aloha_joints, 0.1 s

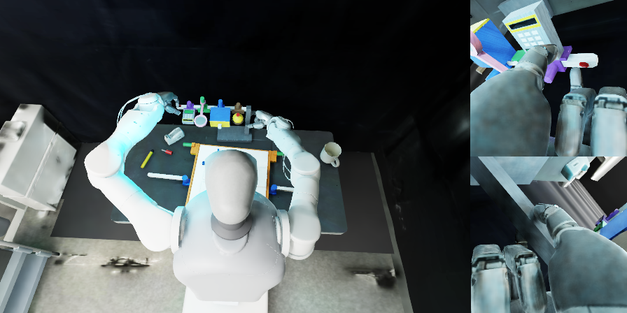R joints 81 -18 -7 32 -59 3 15, 659 -69 128, 7 70 -71, -100 10 0, 23, tips -45 -81 198, -43 -113 198, -24 -78 97, -3 -79 92, 16 -86 81. L joints 114 -51 -25 72 -62 16 -11, 618 281 285, 11 -30 -95, 95 30 2, 30, tips -45 79 194, -44 117 195, -24 80 99, -4 81 93, 14 86 82. Camera -173 -13 1281, 47 1 -88, 2 -100 1
[1.997, -0.889, -0.440, 1.259, -1.074, 0.273, -0.198, 0.31, -0.045, 0.079, 0.194, -0.044, 0.117, 0.195, -0.024, 0.080, 0.099, -0.004, 0.081, 0.093, 0.014, 0.086, 0.082, 1.413, -0.312, -0.130, 0.565, -1.031, 0.045, 0.268, 0.25, -0.045, -0.081, 0.198, -0.043, -0.113, 0.198, -0.024, -0.078, 0.097, -0.003, -0.079, 0.092, 0.016, -0.086, 0.081]

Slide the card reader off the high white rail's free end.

[1.967, -0.767, -0.386, 1.133, -0.964, 0.283, -0.215, 0.34, -0.045, 0.079, 0.194, -0.044, 0.117, 0.194, -0.024, 0.080, 0.099, -0.004, 0.081, 0.093, 0.014, 0.086, 0.082, 1.413, -0.312, -0.130, 0.565, -1.031, 0.045, 0.268, 0.13, -0.045, -0.081, 0.198, -0.043, -0.113, 0.198, -0.024, -0.078, 0.097, -0.003, -0.079, 0.092, 0.016, -0.086, 0.081]
